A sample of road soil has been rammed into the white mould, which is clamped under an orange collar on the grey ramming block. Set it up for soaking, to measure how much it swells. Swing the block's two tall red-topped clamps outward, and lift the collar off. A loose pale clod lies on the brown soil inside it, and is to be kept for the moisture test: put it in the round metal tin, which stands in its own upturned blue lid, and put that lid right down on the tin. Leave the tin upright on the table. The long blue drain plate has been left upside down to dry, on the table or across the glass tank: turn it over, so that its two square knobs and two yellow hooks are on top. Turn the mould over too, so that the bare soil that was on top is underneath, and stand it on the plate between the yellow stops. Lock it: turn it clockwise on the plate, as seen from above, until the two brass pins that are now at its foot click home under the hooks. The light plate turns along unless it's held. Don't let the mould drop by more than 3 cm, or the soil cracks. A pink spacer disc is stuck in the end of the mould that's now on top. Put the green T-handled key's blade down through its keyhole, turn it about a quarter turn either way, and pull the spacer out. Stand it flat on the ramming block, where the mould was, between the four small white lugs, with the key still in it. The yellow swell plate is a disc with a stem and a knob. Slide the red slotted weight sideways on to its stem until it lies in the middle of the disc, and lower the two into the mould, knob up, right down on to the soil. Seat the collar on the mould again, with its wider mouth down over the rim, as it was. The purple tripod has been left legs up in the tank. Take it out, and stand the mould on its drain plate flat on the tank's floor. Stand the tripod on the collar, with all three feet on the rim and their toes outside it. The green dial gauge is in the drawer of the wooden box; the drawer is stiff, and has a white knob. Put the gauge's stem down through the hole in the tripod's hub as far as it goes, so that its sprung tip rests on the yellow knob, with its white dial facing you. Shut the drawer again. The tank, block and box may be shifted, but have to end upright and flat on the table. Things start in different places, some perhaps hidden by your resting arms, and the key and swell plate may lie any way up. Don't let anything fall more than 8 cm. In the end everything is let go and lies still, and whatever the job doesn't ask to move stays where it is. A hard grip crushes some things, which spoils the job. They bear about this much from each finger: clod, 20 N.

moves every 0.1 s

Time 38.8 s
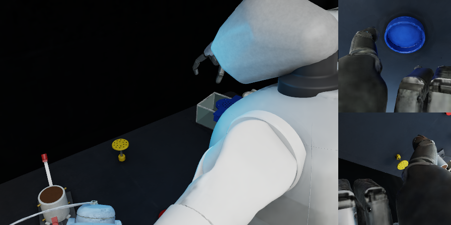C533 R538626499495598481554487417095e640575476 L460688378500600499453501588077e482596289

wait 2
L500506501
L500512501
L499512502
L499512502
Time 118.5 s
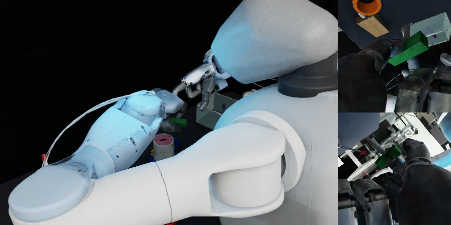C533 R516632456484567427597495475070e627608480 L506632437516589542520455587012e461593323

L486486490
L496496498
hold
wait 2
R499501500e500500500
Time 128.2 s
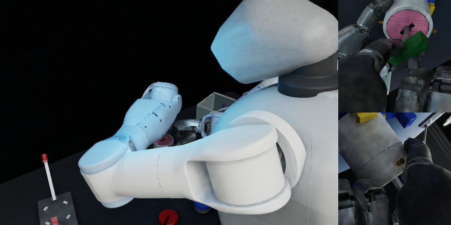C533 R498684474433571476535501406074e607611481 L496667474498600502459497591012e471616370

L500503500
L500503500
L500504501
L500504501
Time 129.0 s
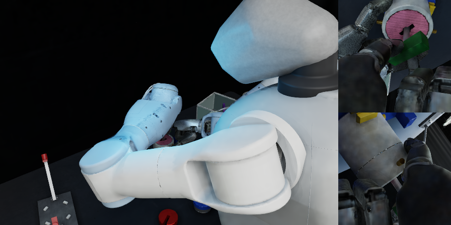C533 R498684474433571476535501406074e607611481 L496668474498600502459497591012e471617370

R500498500 L500498500
R500497500 L500497499
R499497501500493500490 L500497500500506500491
R499498502500485500490 L499499500500512500491
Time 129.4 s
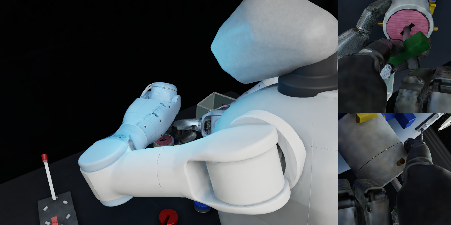C533 R498683473435571472539500408074e608611482 L497667474498600502463498593012e470616370

R499498504500483501490 L499499501501514500491
R499499503500483501490 L499499500501514500491
R499499503500483500490 L499499500500514500491
R498498502500483500490 L499500500500515500491
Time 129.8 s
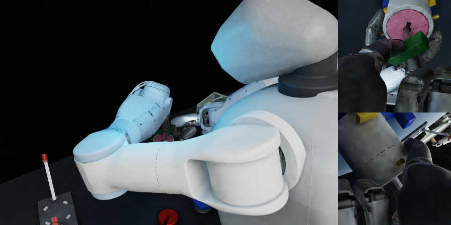C533 R498683475446571455564500423074e607609482 L497667474499600503487497599012e468610370

R498498502500483501490 L499500500500515500491
R498498502500483501490 L498499500500514501491
R498498502500483500490 L499499500500514501491
R497498501500483500490 L499499500500514500491
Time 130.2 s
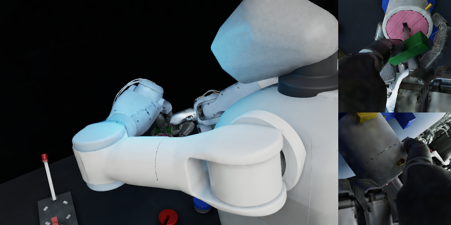C533 R497683476460571442582500443074e602610481 L496667474500600503508497600012e467606372

R497499501500483501490 L499500500500514500491
R497499502500483501490 L500500500500514500491
R498500501500491500490 L500498500500508500491
L500496500
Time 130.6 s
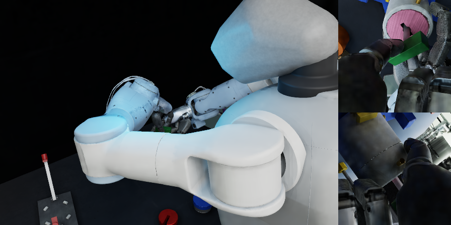C533 R496683476470571436591501458074e594611479 L496666474500600503523497597012e468604374

R500501500 L500496500
R500501500e503508498 L500496500
Re504508498 L500494500
L500492500e498489501
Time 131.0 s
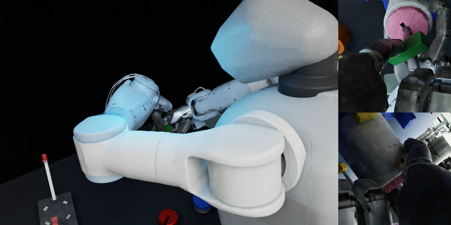C533 R496684476470571436591501458074e595613479 L496664474500600503523497597012e467603373

L500491500e498488501
L500491501
L500493500
L500494500
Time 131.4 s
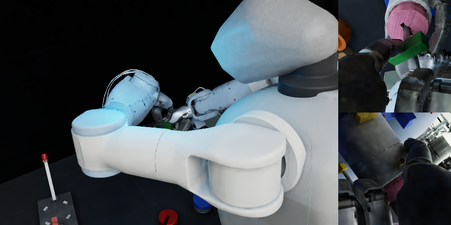C533 R496684476470571436591501458074e596613479 L496661474500600503523497597012e467599374

L499496500
L500496500
Re503506498 L500495500
Re503507498 L500495500
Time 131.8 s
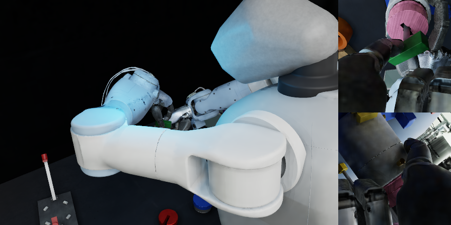C533 R496684476470571436591501458074e596614479 L496660474500600503523497597012e467599373

L500496500e499492501
L500496500e499491501
L499495501
L500496500
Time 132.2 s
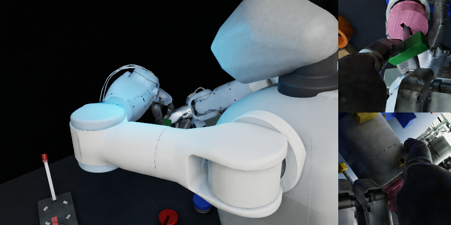C533 R496684476470571436591501458074e596614479 L496658474500600503523497597012e466596374

L500496500
L500496500
L500496500
L500496500
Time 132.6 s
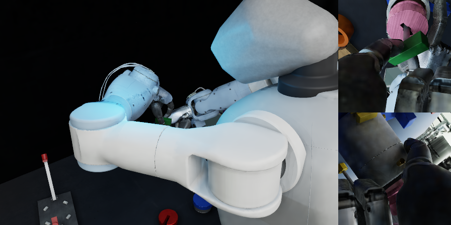C533 R496684476470571436591501458074e597615479 L496657474500600503523497597012e466595374

Re502506498 L500496500
Re503507498 L500497500
Le500493501
Le500494501
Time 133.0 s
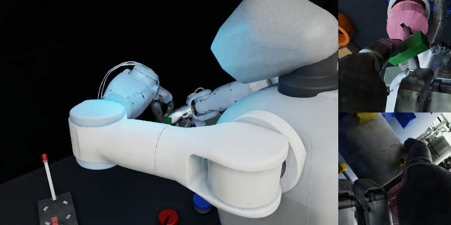C533 R496684476470571436591500458074e597616478 L496656474500600503523497597012e466594374

hold
hold
hold
hold
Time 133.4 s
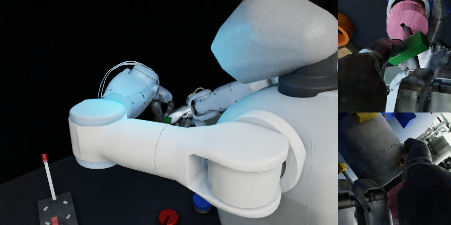C533 R496684476470571436591501458074e597616478 L496656474500600503523497597012e466594374

hold
R500500500500500500525
R500500500500500500525
R500500500500500500516
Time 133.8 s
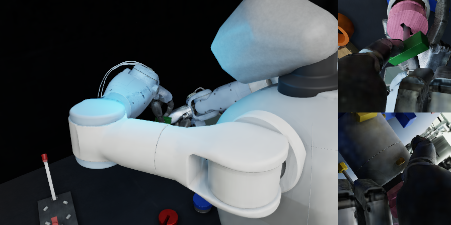C533 R496683476470571436591501458092e598616478 L496656474500600503523497597012e466594373

hold
hold
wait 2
R500481500 L487487490500495500491
R500461500 L474473480500490500491
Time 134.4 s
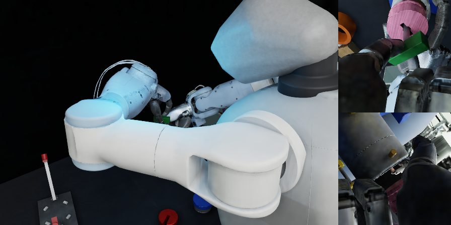C533 R496681475470571436591500458093e599615479 L495654472500600503521497598012e465593371

R499472502 L480481488500492501491
R500493501 L494495497
hold
hold
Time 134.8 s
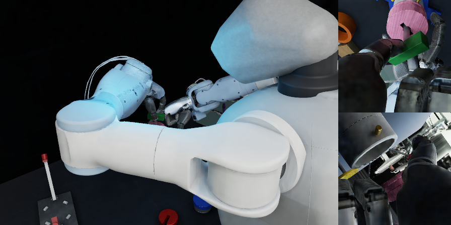C533 R496674476470571436591501458093e601611481 L490649469499600503514497599012e462590365

hold
L487487490500495500491
L474474481500489500491
L468468478501487500491
L469468477501488500491
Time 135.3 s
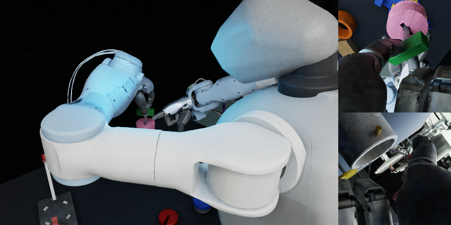C533 R496674476470571436591501458093e601611481 L480638461499600503500497600012e460588357

L481482486500493500491
L494496496
L501500500
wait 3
L491505499501496499491e499504495
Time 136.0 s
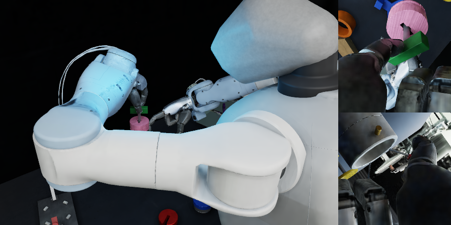C533 R496674476470571436591501458093e601611481 L477636459499600503495497600012e459587351

L468519493502486497491e498513484
L439537481503474495491e497522469
L416553463502464495491e500527457
L402565440500457497491e503526449
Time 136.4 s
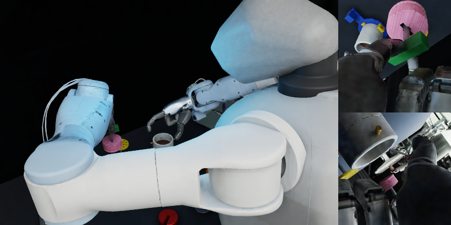C533 R496674476470571436591501458093e601611481 L454649451503600508461494592012e458594341

L402567418497456500491e507520447
L413560406494459502491e510512451
L434545413494467503491e510505462
L461525442496480503491e507501477
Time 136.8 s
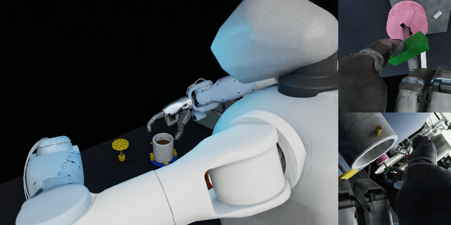C533 R496674476470571436591501458093e601611481 L416675413497600501415497552012e462600321

L486509476498493501491e503500491
L498502496
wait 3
L500501500
L500503500
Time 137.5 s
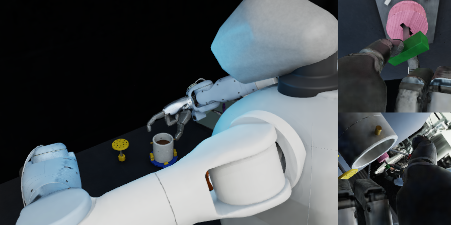C533 R496674476470571436591501458093e601611481 L414676410496600500413497549012e463600319

L500504500500500501491
L500504500
L500504500501500501491
L499504500
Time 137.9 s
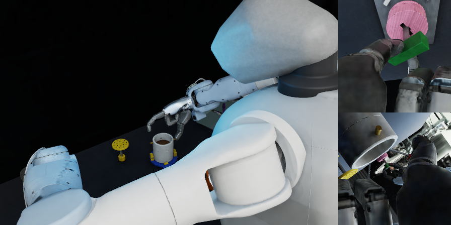C533 R496674476470571436591501458093e601611481 L414678410495600501413495549012e463601320

L499504499
L500503500
L500503500
L500504500
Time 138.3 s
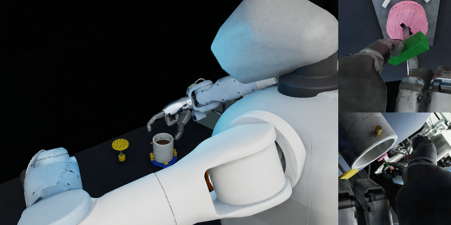C533 R496674476470571436591501458093e601611481 L414679410495600501413495549012e463601320

L500504500
L500504500
L500504500
L501504500
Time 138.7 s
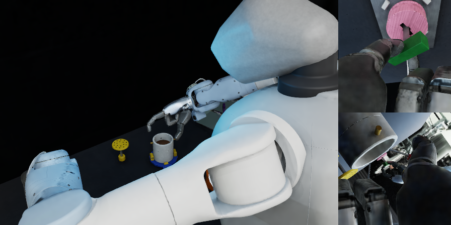C533 R496674476470571436591501458093e601611481 L414681410495600501413495549012e463602320

L500504500
L500504500
L500503500
L500500500
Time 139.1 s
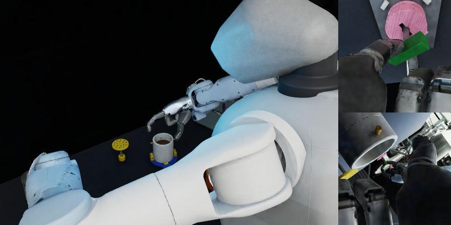C533 R496674476470571436591501458093e601611481 L414681410495600502413495549012e463602321

hold
L500500500
hold
L500500500500500500523
L500500500500500500523
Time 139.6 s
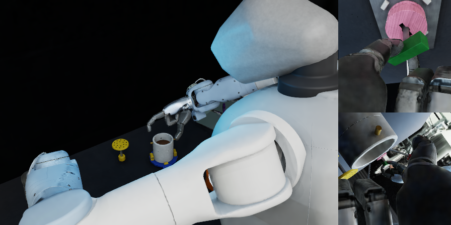C533 R496674476470571436591501458093e601611481 L414681410495600501413495549013e463602321

L500500500500500500516
hold
hold
hold
hold
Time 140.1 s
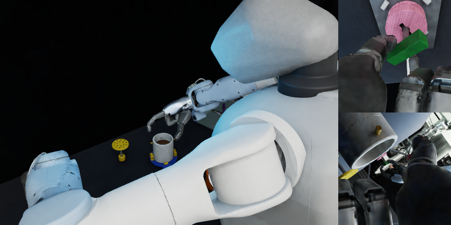C533 R496674476470571436591501458093e603610481 L414681410495600501413495549029e463602320

R513485512503503497460 L500480500
R526470524507507493460 L500460500
R518479519505505496460 L498472499
R505494506501501499478 L499493499
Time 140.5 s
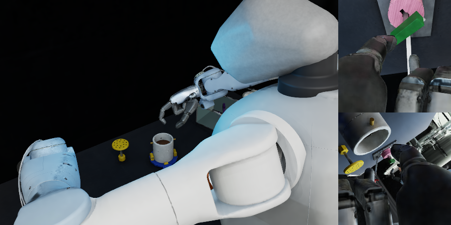C533 R503666482470576442588498453040e611604483 L414671410495600501413495549029e463599318

R500500500500500500491
hold
hold
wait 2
R514485512504504497500
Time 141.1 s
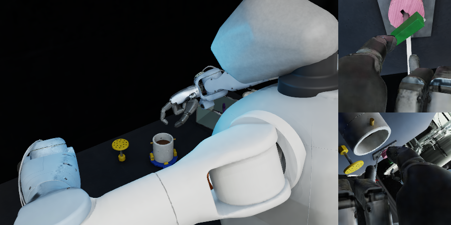C533 R504665483471577443588498452028e612603483 L414671410495600501413495549029e463599318

R527470524507507494500
R531464531508508493500
R531465530508508492500
R531465530509509492500
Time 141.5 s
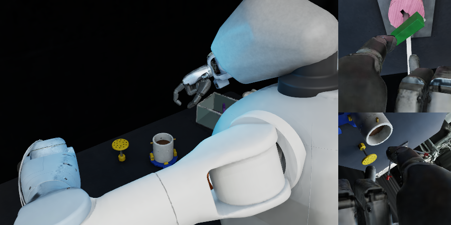C533 R517651495474586456581495441028e625594483 L414671410495600501413495549029e463599318

R531464529509509493500
R517479516505505497500
R504495504
hold
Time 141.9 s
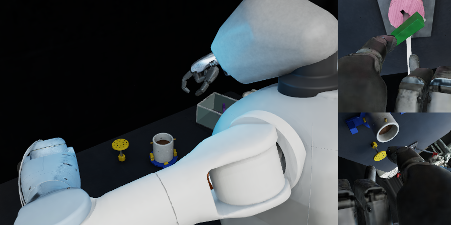C533 R522643500475590463577495436028e632590481 L414671410495600501413495549029e463599318

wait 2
R505508508502502498500e501503500
R518529526506507494500e506511498
R537551546511514490500e512519495
R554563556515517486500e518522492
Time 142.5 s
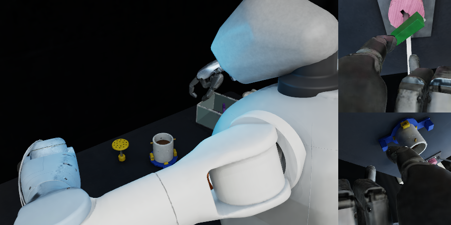C533 R534659515481596479566496425028e635596480 L414671410495600501413495549029e463599318

R565562555516517484500e519520490
R562550545514514486500e517515490
R542530528509509491500e511509493
R517511510503503497500e504503497
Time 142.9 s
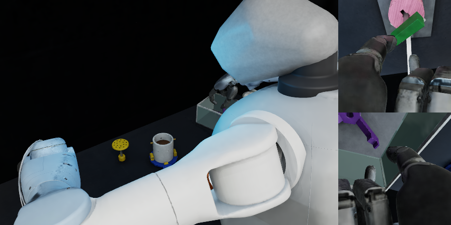C533 R554676530496600498553500415028e641602477 L414671410495600501413495549029e463599318

R503501501
hold
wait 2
R498506501
R497512502
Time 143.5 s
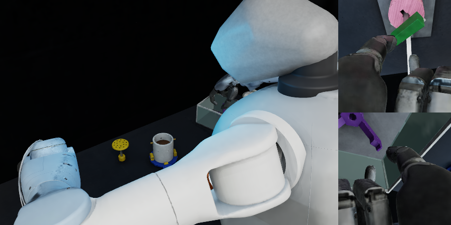C533 R554678531496600498552500415028e641602477 L414671410495600501413495549029e463599318

R497514502500499500500
R497511502
R498512500
R499514500
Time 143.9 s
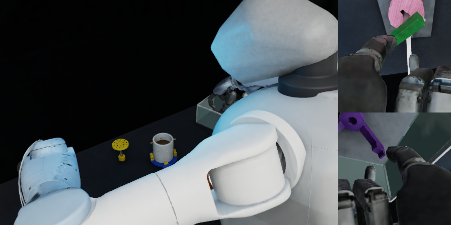C533 R554683532496600498553500415028e638604478 L414671410495600501413495549029e463599318

R500514500
R500514499
R500514499
R499510499
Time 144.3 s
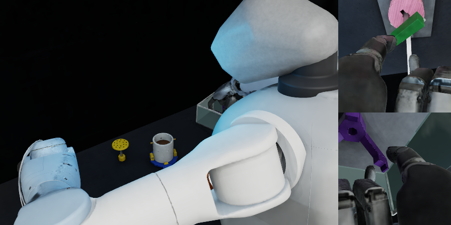C533 R554688532496600498553500415028e636606478 L414671410495600501413495549029e463599318

R499504500500499500471
R499500500500499500471
hold
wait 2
R500482500
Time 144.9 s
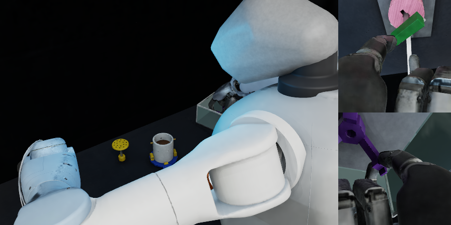C533 R553687531496600497554500416008e637606478 L414671410495600501413495549029e463599318

R500464500
R501456502
R501457501
R501457501
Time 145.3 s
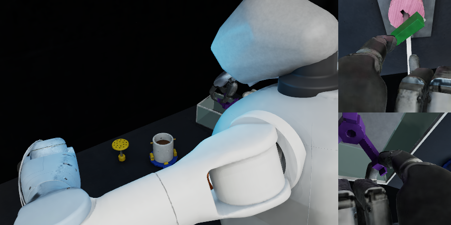C533 R553670531496600497554500416008e641600477 L414671410495600501413495549029e463599318

R500456501
R500475501
R500493501
hold
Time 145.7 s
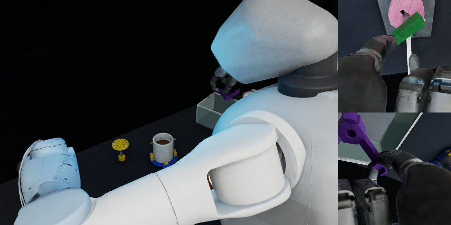C533 R553661532496600498554500416008e643598476 L414671410495600501413495549029e463599318

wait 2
R496500497501499500496e499500500
R482499489503494503496e496501502
R464498478505486507496e492503504
R449496465506480510496e488504505
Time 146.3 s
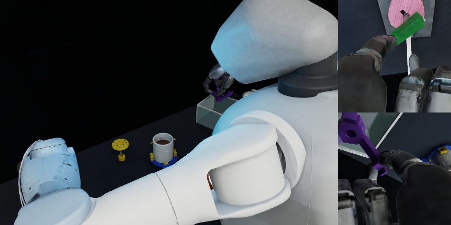C533 R546661527491600501562507422008e642598477 L414671410495600501413495549029e463599318

R440494450507475513496e485505506
R436490434508470516496e484505506
R438487419508466518496e482506506
R445483408507464519496e480506506
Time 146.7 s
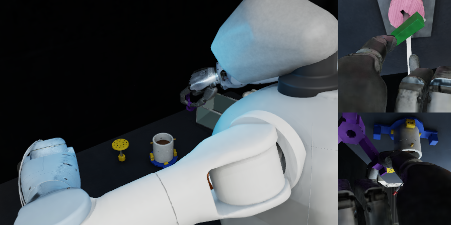C533 R516656494463593502586535463008e634601480 L414671410495600501413495549029e463599318

R456481400506464519496e480506506
R470479397505464519496e480506505
R483479401503465518496e482506504
R495481411502469517496e483505503
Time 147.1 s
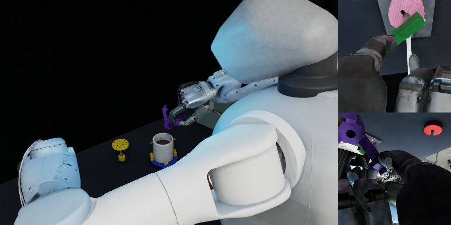C533 R506648456444581485581558507008e626603482 L414671410495600501413495549029e463599318

R503483426501474514496e486504502
R506487446500481510496e490503501
R505492468500489506496e494502501
R502497488500496503496e498501500
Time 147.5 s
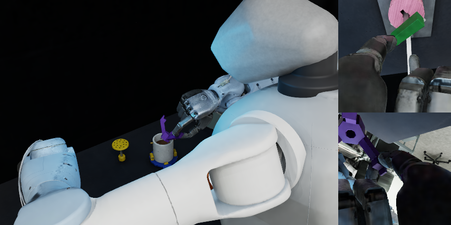C533 R507642432438572468566569529008e622604482 L414671410495600501413495549029e463599318

R501500498
R500500500
hold
hold
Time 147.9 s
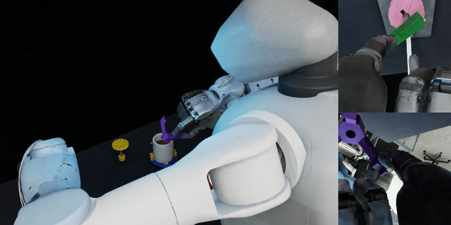C533 R508642432438571468565570529008e622605482 L414671410495600501413495549029e463598318

L516486504502499495514
L531473509503498490514
L534468510503498489508
L534468510503498489500
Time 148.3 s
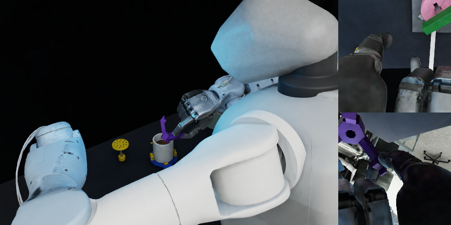C533 R508642432438571468565570529008e622605482 L427661414509599505412506547043e464596315

L534468510503497489500
L534468510503497489500
L519482505502499494500
L504495501
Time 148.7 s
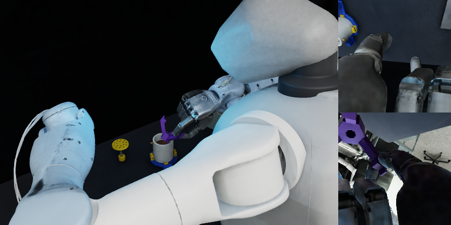C533 R508642432438571468565570529008e622605482 L437651416521597509412515545043e464594314

hold
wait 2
L503502501500500498500e500501501
L512508502500501493500e499503502
L525516504500502487500e499506504
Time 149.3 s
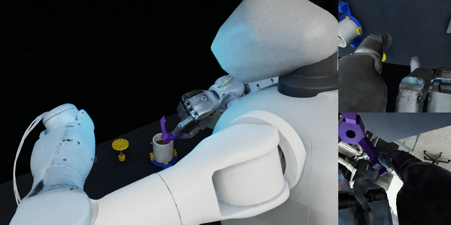C533 R508642432438571468565570529008e622605482 L440653417525596509413519545043e464595314

L538522506500503481500e499509506
L549524507501504475500e499512508
L558523507501504470500e499515509
L564520507501503466500e500518510
